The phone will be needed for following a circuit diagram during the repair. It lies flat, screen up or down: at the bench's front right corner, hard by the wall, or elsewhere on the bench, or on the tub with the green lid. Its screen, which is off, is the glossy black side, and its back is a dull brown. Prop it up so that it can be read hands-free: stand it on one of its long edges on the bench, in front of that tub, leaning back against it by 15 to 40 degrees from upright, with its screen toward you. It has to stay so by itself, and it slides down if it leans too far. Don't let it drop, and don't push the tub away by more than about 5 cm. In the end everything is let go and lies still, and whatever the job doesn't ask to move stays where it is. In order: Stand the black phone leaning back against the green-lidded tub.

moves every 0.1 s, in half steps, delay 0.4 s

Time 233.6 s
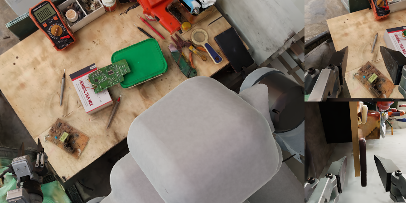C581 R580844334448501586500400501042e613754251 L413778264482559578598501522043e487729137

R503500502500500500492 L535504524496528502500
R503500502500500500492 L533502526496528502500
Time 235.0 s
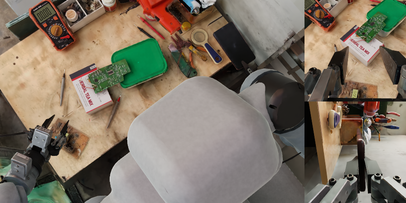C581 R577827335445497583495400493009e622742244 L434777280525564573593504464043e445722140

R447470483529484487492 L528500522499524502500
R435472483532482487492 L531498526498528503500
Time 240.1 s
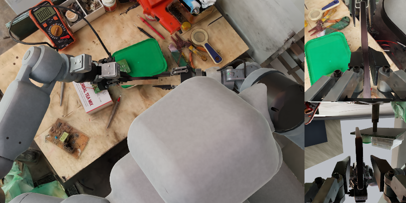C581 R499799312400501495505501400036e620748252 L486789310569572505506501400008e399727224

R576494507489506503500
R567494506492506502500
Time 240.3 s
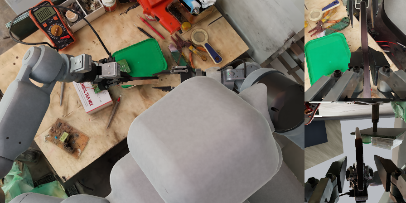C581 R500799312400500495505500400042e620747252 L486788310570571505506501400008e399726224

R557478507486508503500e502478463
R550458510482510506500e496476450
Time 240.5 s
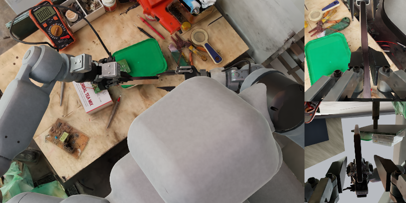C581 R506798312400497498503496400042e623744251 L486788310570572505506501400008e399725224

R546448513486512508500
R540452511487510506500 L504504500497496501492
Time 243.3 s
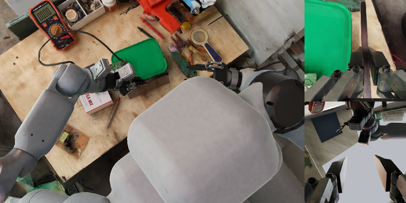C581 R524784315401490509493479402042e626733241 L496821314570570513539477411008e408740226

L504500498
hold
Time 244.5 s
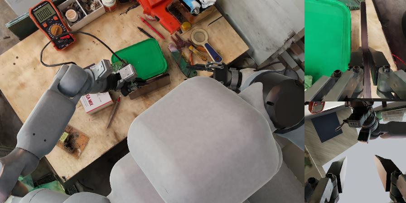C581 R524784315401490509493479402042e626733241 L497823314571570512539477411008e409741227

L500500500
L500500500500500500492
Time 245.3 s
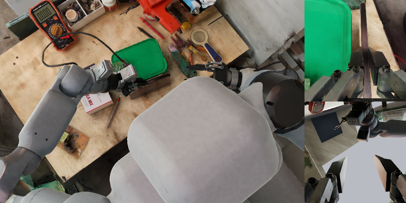C581 R524784315401490509493479402042e626733241 L498825314571569513538477410008e409742227

hold
hold
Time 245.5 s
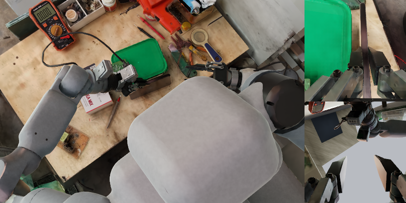C581 R524784315401490509493479402042e626733241 L498825314571569512538477410017e409742227

hold
L499496502500500500511
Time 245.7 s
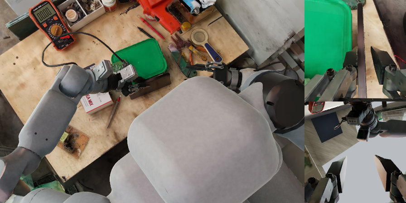C581 R524784315401490509493479402042e626733241 L498825314571569513538477410019e409742227

L498492503500500500511
L496488507500500500508
L494484513
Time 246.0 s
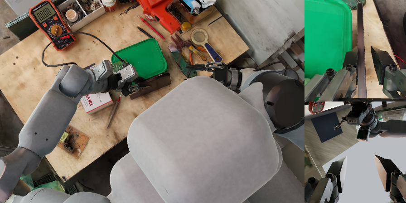C581 R524784315401490509493479402042e626733241 L498825314571569513538477410019e409742227

L493472515
L496460514
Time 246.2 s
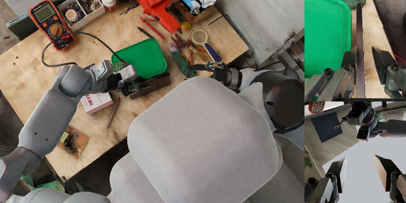C581 R524784315401490509493479402042e626733241 L498825314571569512538477410025e409742227

L475448506
L455444500
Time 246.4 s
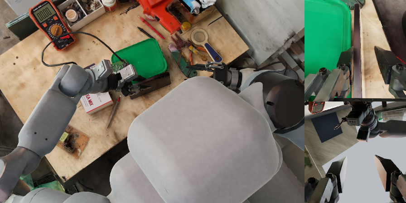C581 R524784315401490509493479402042e626733241 L498824315571569512538476411030e409742228

L440444498
L444442498
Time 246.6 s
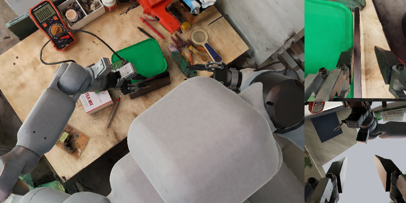C581 R524784315401490509493479402042e626733241 L497822315571569512538476411030e409741228

L466464502
L487486506
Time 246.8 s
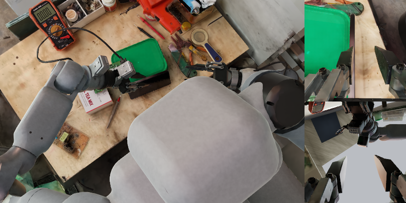C581 R524784315401490509493479402042e626733241 L495817315572569511537476410030e407739227

L502496501
hold
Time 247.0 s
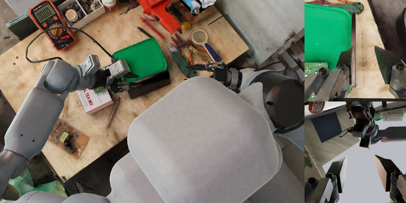C581 R524784315401490509493479402042e626733241 L489812314572569512538476411030e404735224

hold
hold
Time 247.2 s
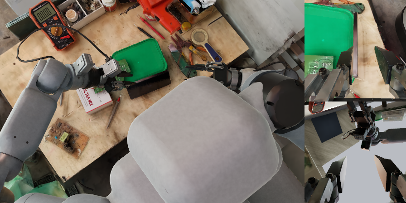C581 R524784315401490509493479402042e626733241 L486809314571569512538477411030e403733223

hold
hold
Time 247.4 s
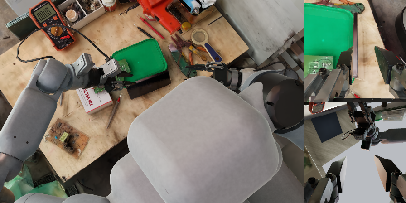C581 R524784315401490509493479402042e626733241 L486809314571569512538477410030e403733223

hold
hold
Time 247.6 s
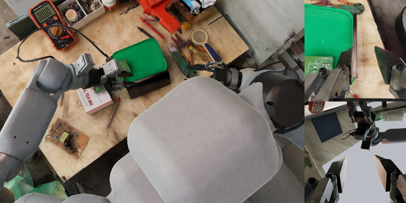C581 R524784315401490509493479402042e626733241 L486809314571569512538477410030e403733223

hold
hold
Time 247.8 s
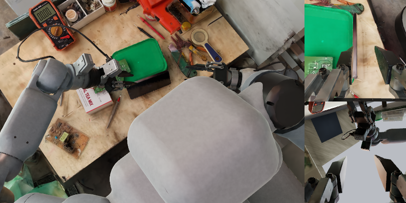C581 R524784315401490509493479402042e626733241 L487809314571569512538477410030e403733223

hold
hold
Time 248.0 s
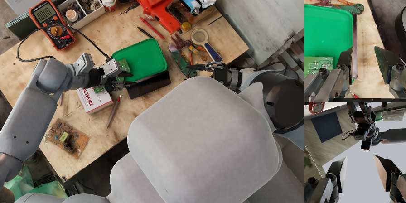C581 R524784315401490509493479402042e626733241 L487809314571569512538477410030e403733223

hold
hold
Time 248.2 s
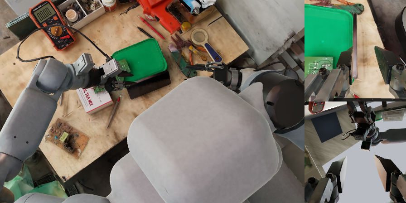C581 R524784315401490509493479402042e626733241 L487808314571569512538477410030e403733223

hold
hold
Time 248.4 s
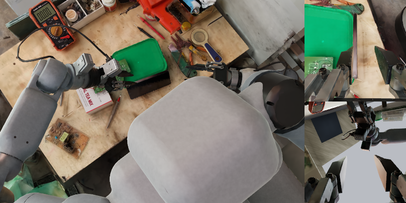C581 R524784315401490509493479402042e626733241 L486808315571569512538477410030e403733223

done
